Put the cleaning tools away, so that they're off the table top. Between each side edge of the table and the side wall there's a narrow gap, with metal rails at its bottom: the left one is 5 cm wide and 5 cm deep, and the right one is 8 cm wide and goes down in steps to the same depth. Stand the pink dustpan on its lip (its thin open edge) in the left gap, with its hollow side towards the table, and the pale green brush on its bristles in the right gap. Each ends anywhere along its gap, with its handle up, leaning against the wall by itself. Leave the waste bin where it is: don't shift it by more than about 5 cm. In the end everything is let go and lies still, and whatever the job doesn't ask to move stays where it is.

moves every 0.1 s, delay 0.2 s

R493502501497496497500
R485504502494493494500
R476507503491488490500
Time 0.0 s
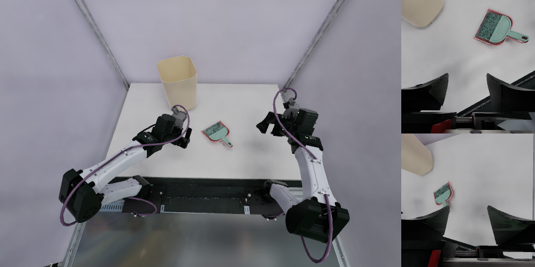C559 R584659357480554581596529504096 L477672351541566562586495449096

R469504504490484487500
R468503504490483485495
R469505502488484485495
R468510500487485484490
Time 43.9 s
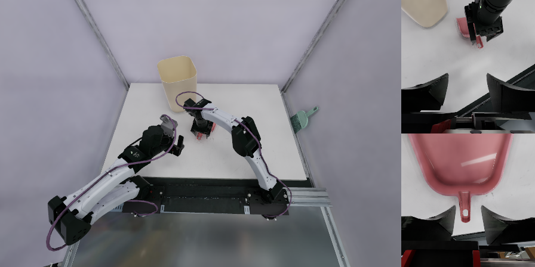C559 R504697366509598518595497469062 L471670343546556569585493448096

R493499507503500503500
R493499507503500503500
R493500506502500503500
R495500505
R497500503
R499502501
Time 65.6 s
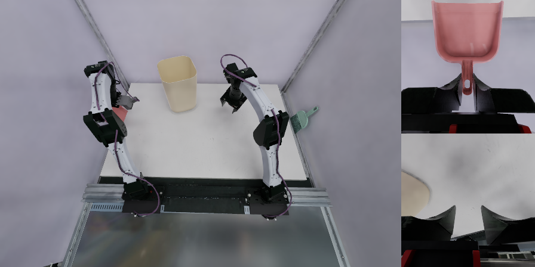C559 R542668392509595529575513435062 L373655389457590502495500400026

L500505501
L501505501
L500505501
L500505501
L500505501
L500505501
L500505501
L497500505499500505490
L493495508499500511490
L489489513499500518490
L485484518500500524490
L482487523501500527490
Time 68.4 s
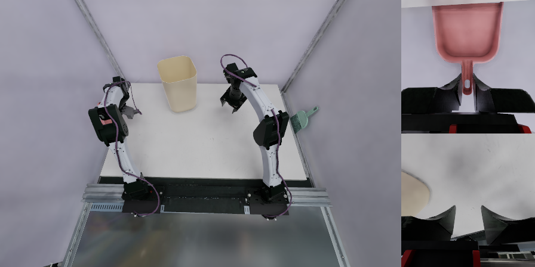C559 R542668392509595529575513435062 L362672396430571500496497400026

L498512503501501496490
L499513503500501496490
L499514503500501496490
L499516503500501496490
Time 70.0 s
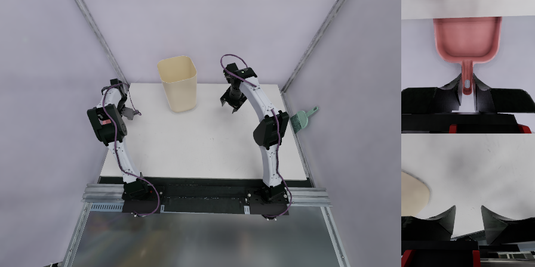C559 R542668392509595529575513435062 L360679396435576502496499400026

hold
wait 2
L500499499500500500533
L500499499500500500533
L500499500500500500530
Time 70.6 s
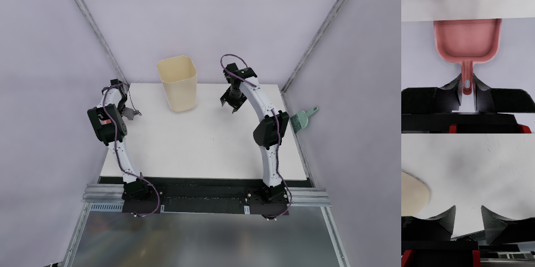C559 R542668392509595529575513435062 L360680397436576502496499400027

hold
hold
hold
hold
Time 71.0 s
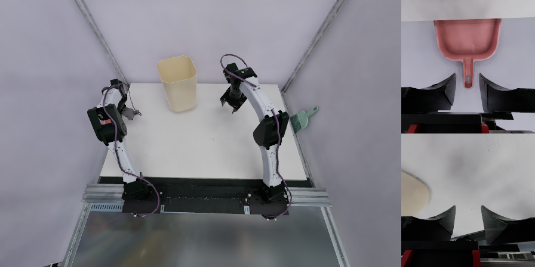C559 R542668392509595529575513435062 L360680397436576502496499400058

L513494499
L525488499
L525488499
L530483498
L531478499
L530474497
L522473498503499502500
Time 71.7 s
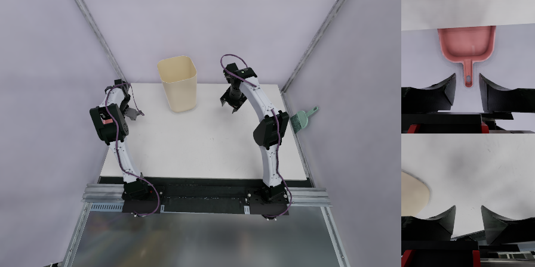C559 R542668392509595529575513435062 L365680396437577500495496400058

L519470498504498502500
L516469499505498503500
L515469499505498503500
L516468502506499503500
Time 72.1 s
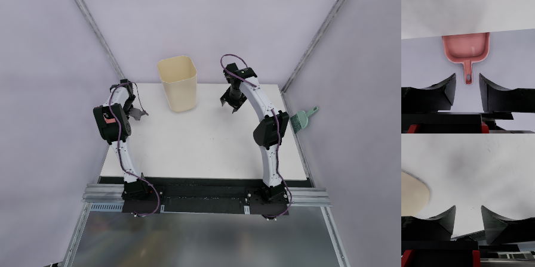C559 R542668392509595529575513435062 L372680396438578498495494400058

L515467503506499503500
L513467503506499503500
L513467502506499504500
L512469502506499504500
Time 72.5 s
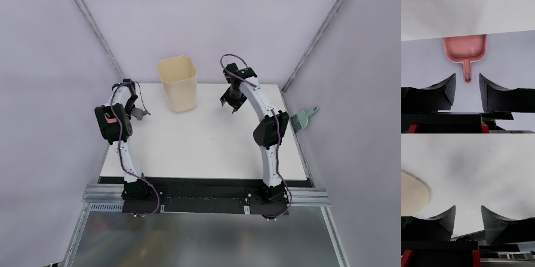C559 R542668392509595529575513435062 L375679395438578498495494400058

L510470502505499504500
L507471502505499503500
L505472502506499503500
L504474502505500504500
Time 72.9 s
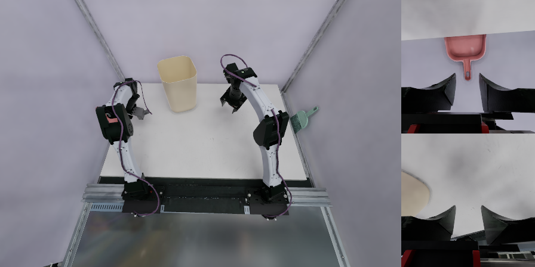C559 R542668392509595529575513435062 L377677395438578498496494400058

L504476501505500503500
L504476501505500503500
L504477501505500503500
L503483502504500503500
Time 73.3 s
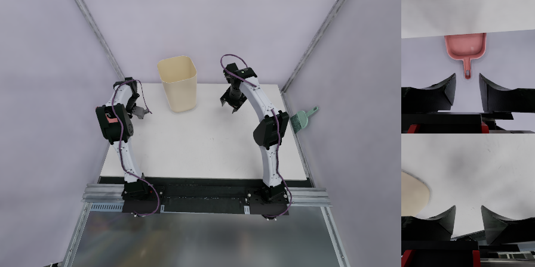C559 R542668392509595529575513435062 L377676395438578499496495400058

L501492502
hold
L499504500
L499504500
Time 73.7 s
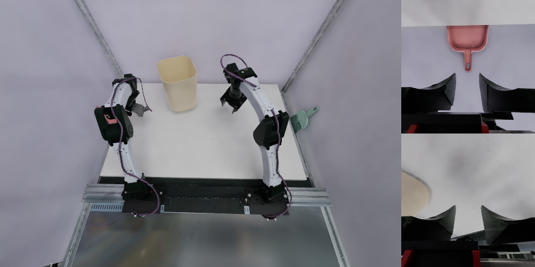C559 R542668392509595529575513435062 L379670396435576502496500400058

L499505500
L499505500
L499504500
L500504500
L499504500
L500504500
L500504500
L500504500
L500504500
L500504500
L500504500
L500504500
L500504500
L500504500
L500503500
L500502500
hold
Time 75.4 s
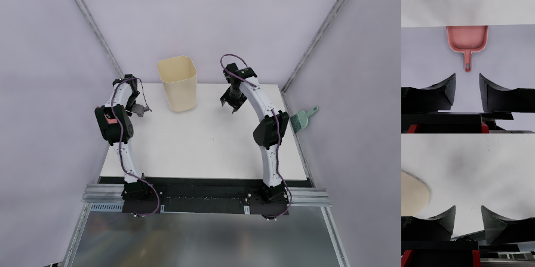C559 R542668392509595529575513435062 L378670396435576502496499400058

done
